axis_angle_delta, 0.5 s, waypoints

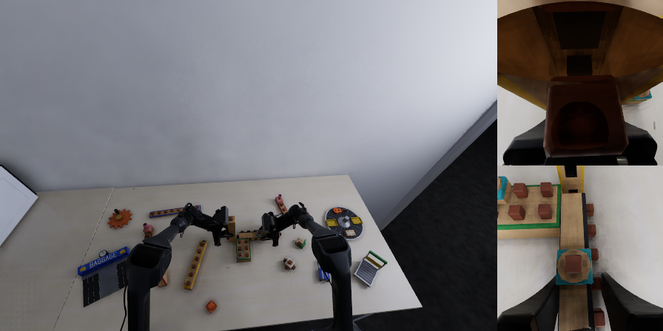R 416 -99 18, -1 60 -80, 100 3 1, 43. L 402 54 81, 3 -71 -71, -100 -4 0, 31. Camera -40 7 971, 69 -4 -72, -3 -100 2

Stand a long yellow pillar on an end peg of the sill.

right position: 0.0 0.0 0.0; rotation: -0.57 0.57 0.60 0.6; gripper: 3.0
left position: 0.2 -0.8 -0.2; rotation: -0.82 0.58 0.04 0.5; gripper: 1.9
